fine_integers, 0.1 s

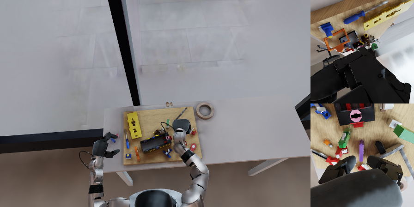R 386 -152 91, 2 -20 -98, 99 16 -1, 22, tips -11 62 126, -11 91 124, -47 34 57. L 309 188 155, 27 -88 -38, 90 9 42, 54, tips 30 45 121, 32 108 127, 51 33 44. Camera -41 -21 1173, 49 0 -87, -3 -100 -2
38626,-15199,9125,19319,22791,-2073,2197,-1121,6190,12587,-1136,9141,12352,-4734,3448,5685,30881,18777,15510,15326,12872,-5217,5427,2954,4515,12136,3198,10833,12728,5102,3324,4443

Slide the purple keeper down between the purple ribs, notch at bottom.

38523,-15996,8342,19286,22348,-2504,2834,-1121,6193,12586,-1117,9075,12333,-4734,3447,5684,30865,18768,15494,15336,12873,-5222,6030,2951,4526,12136,3195,10817,12727,5102,3324,4442
